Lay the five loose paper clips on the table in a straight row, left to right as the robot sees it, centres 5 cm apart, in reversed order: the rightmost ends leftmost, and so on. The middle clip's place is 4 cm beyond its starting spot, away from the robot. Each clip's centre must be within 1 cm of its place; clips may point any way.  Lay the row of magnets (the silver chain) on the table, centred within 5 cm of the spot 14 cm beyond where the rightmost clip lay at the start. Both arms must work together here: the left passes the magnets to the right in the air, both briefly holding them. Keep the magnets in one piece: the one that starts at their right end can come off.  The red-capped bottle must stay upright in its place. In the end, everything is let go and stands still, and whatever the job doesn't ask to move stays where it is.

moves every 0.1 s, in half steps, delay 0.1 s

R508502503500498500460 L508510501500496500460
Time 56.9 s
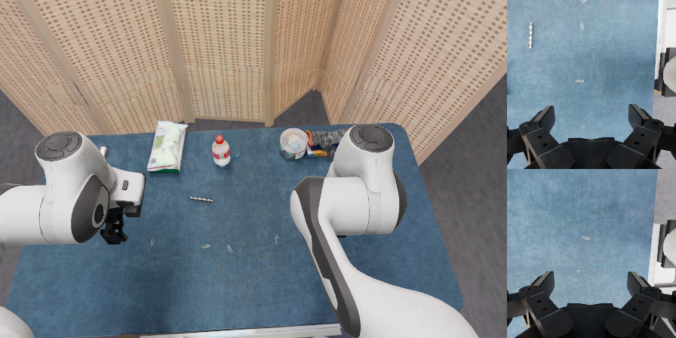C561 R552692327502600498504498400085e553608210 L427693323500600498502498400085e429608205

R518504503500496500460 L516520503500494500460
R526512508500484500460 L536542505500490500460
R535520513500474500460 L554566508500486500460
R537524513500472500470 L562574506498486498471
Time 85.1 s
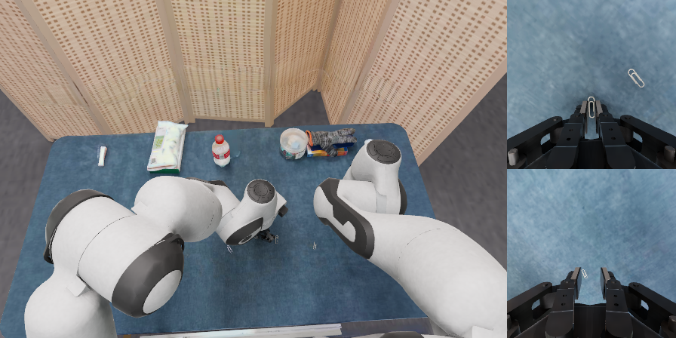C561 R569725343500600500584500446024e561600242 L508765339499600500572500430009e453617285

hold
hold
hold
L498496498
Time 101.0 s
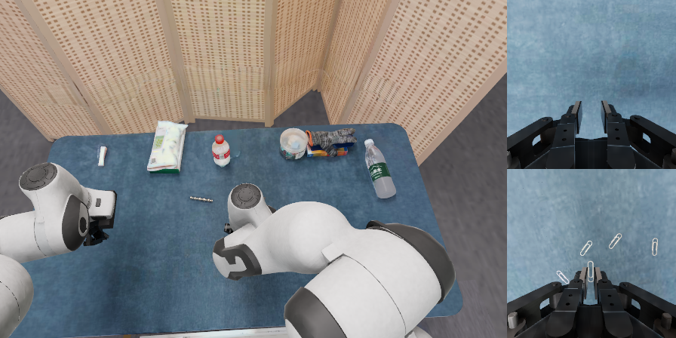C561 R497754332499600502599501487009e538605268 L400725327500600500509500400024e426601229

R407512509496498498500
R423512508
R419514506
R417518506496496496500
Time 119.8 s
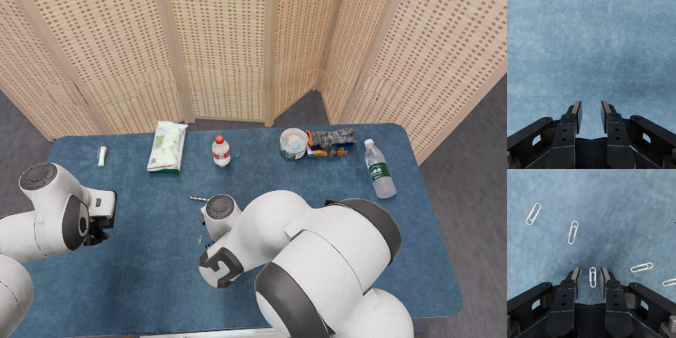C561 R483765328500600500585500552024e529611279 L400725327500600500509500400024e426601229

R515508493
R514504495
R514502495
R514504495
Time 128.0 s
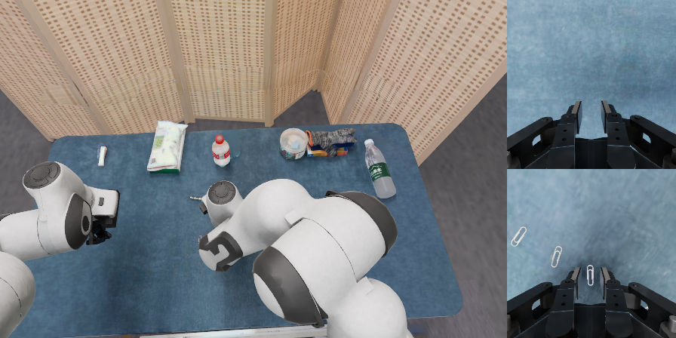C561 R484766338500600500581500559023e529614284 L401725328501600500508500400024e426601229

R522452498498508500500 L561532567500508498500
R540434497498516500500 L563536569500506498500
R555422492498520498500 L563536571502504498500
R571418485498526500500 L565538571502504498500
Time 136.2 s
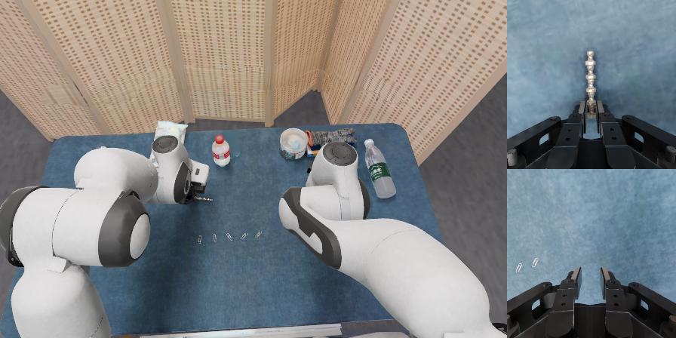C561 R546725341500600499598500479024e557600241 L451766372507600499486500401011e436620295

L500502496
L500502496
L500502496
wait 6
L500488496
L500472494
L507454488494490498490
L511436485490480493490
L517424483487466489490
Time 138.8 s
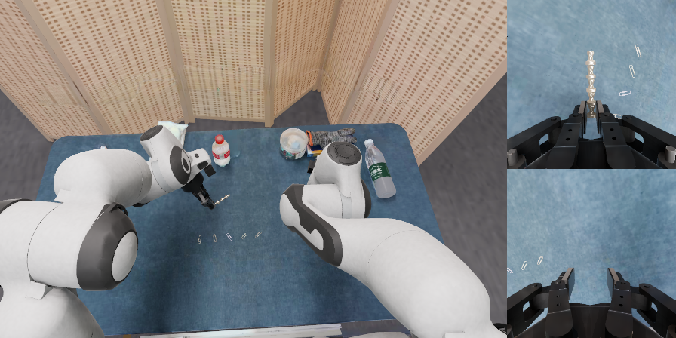C561 R545725341493600499597506479039e557600241 L471750358540589478544461419011e434613286

R432506525515500543500 L533450466481450491490
R416512528513500543500 L528452470483452491490
R410518530511500539500 L524454474483456491490
R426522527510500529500 L514458479486464495490
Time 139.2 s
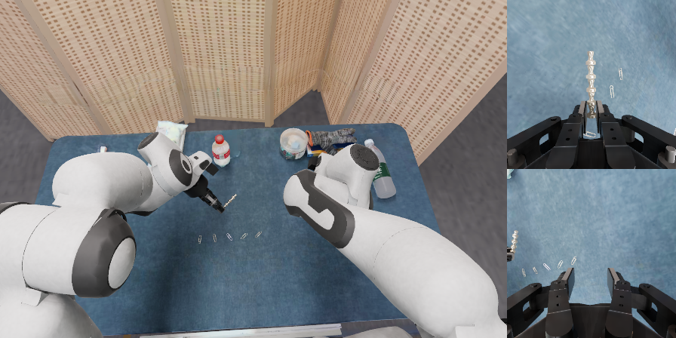C561 R534724345469595505593531479040e560600243 L479748354551583479557448436011e435612284

R428524531508502527500 L509460483488466495490
R425524537508502527500 L511462485488464495490
R429522537508502525500 L511462487488466495490
R427528539508502525500 L509464489486466495490
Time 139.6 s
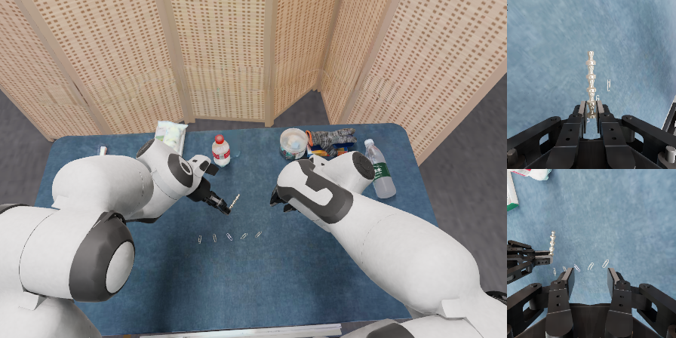C561 R521725348452587509585549481040e559600250 L483746352559579481564440451011e435611283

R427532539508502525500 L509464491486464495490
R433534535506500523500 L507464492486466495490
R442538530505500520500 L502466494488468495490
R452536525503500516500 L498466498490472497490
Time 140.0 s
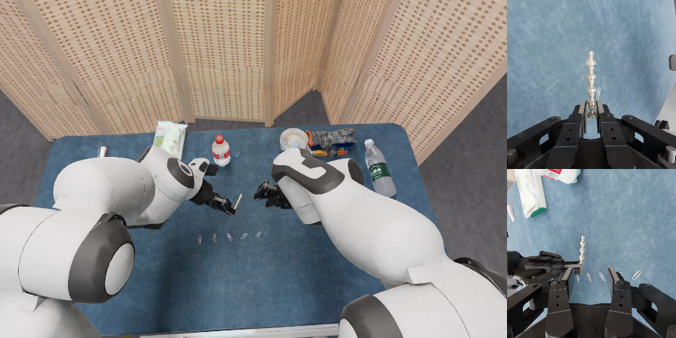C561 R509728353439578514576563483040e554601259 L487746351565574484567434466011e435611282

R462532521503500514500 L494468500492476497490
R473528516501500510500 L492468499494480500490
R477522512501500508500 L490468499494482500490
R485518509 L490470497496486502490
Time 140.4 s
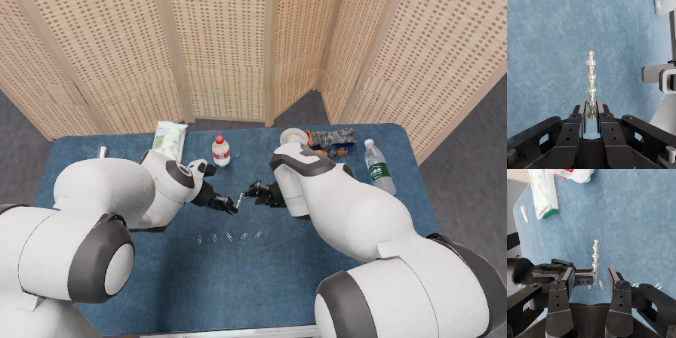C561 R502731356433572515571569485040e549602265 L489745351569572487568431475011e435611282

R488518505 L488470497498488502490
R488518503 L488470499498488502490
R488520501 L488470499498488502490
R486522501 L488472499498488502490
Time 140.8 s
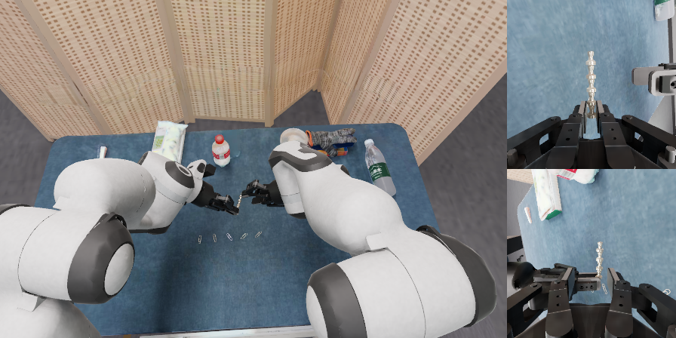C561 R500733357431570516569571485040e546603268 L490745351570570488568429481011e435611282

R488520499 L488472499498490502490
R492518499 L486472499500492502490
R496514498 L486472499500492502490
R498512498 L484472497500494502490
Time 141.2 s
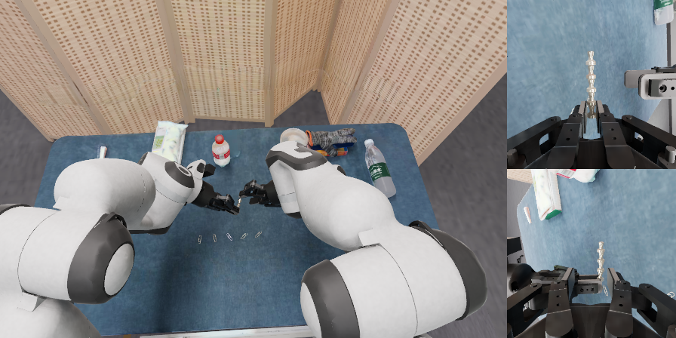C561 R498734358431570516569571485040e545604270 L490745351571570489568428483011e435611282

R500510496 L484474497502494502490
R500510496 L486474497
R500508496 L490478495
R500508498 L494486496
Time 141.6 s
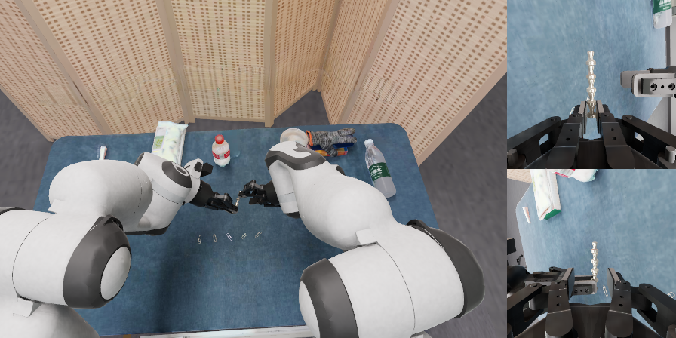C561 R498735358431571515569571485040e544604270 L489743352571570491568428485011e434610280

R502504500 L498494498
R504502500
R504500502 L502508502
R504498502 L502510504
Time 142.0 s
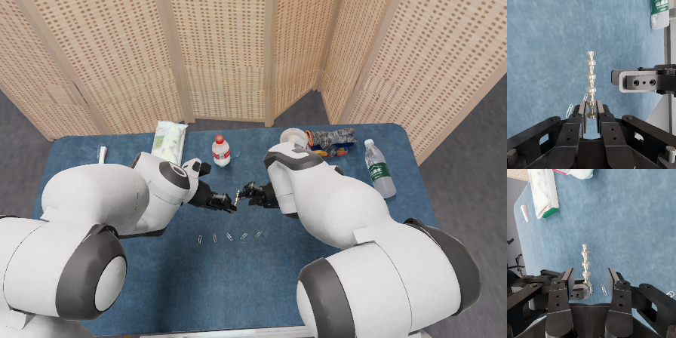C561 R498736357431571515569570485040e544604271 L488740351571570492569429485011e434608277

L502510504
L502508506
L500508506
L500508506
L502508506
L502508504
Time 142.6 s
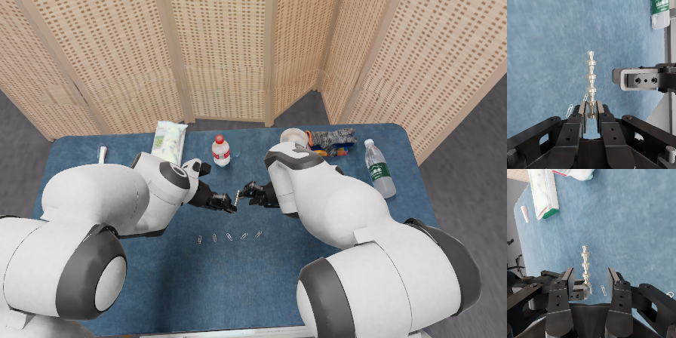C561 R498736357431571515569570485040e544604271 L488740351571570492569429485011e434608277

L502508504
L502504504
L504502506
L504500506
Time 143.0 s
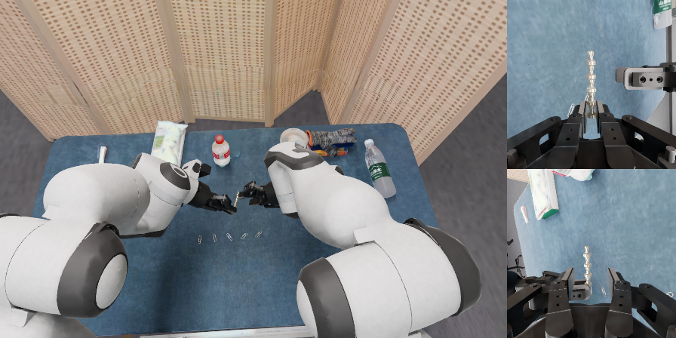C561 R498736358431571515569570485040e544604271 L488742350571570492569429485011e434608278

L502498506
L502498504
hold
R488508501
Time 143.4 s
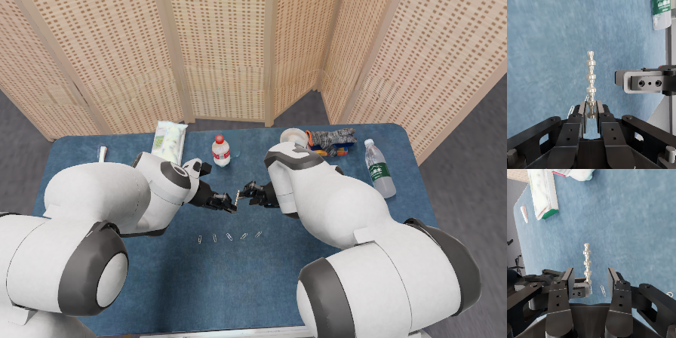C561 R498736358431571515569570485040e544604271 L488741351571570492569429485011e434609279

R478516502
R476518502
R474524504
R475528506
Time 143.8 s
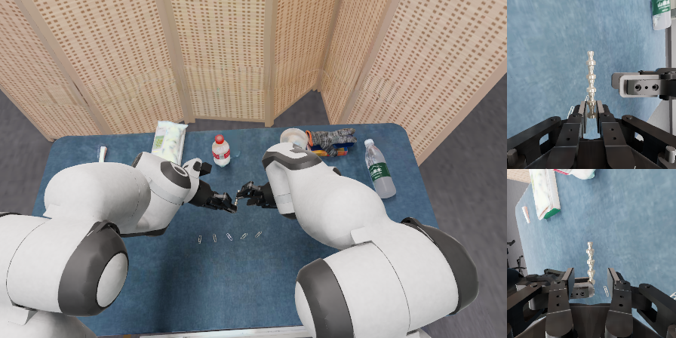C561 R496736357431570516569571484040e543605271 L488741351571570492569429485011e434609279

R477528506
R479526509
R483524507
R485522509
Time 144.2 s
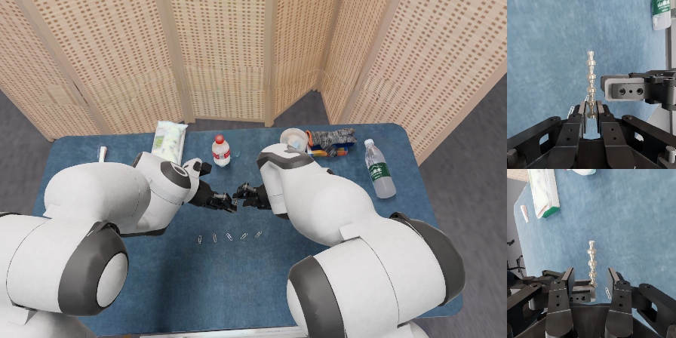C561 R493738357431571515569571484040e541606273 L488741351571570492569429485011e434609279

R485522507
R485520507
R487518507
R492514505
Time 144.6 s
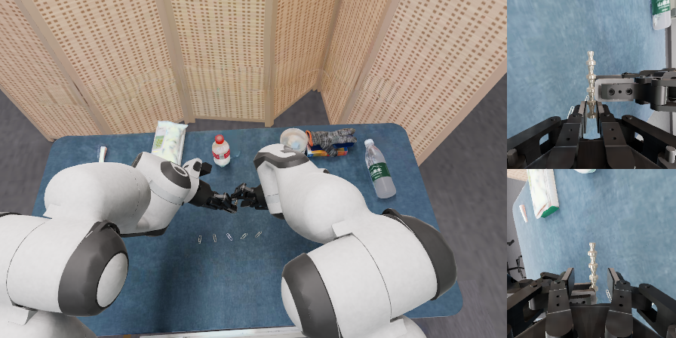C561 R491740358431571515569571484040e539606274 L488741351571570492569429485011e434609279

R494512506
R496510506
R498510504
R498510504
R498510504500498500460
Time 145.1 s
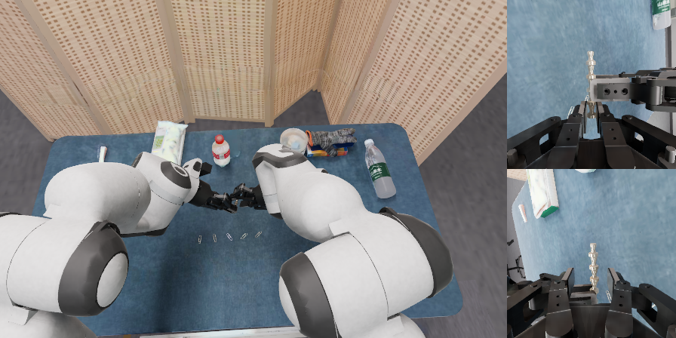C561 R490740358431571515569571484040e538607275 L488741351571570492569429484011e434609279

R498508504500498500460
R500504504500500500461
R502500502500500502476
R500496502500500502489
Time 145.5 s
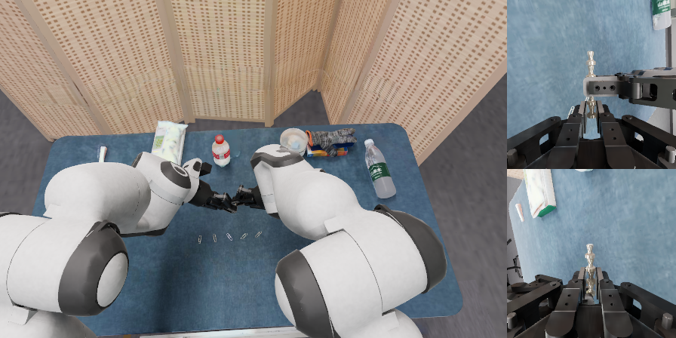C561 R490742358432572515570570485011e537607276 L488741351571570492569429485011e434609279

R502494502500500502489
R502494502500500502489
R502494502
R502494502
R502494502
R500496502
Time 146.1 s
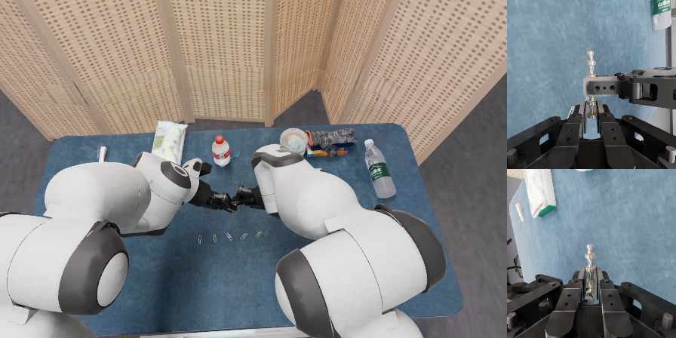C561 R490742358432571515570570485011e537608276 L488741351571570492569429485011e434609279

R500496502
R500496500
R500496500
R500496500
R500496500
R500496500
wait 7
L498500496498500502529
L498500496498500502529
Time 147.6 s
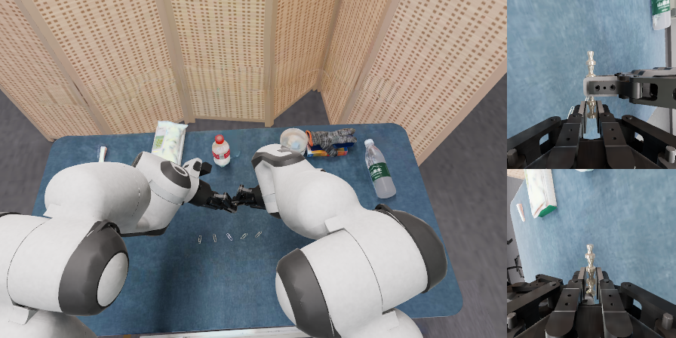C561 R490742358431571515569570485011e537608276 L488741352571570492569429485011e434609279

L498500498498500502529
R500500496 L498500500500500502519
R499506486 L487488507500498502506
R499508484 L479478509
